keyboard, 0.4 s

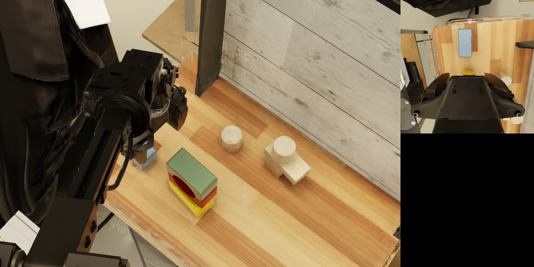R -53 656 285, -1 100 1, 68 0 74, 51. Camera 770, 0 91 40, 100 0 0

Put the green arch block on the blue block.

> d25 r2 s16
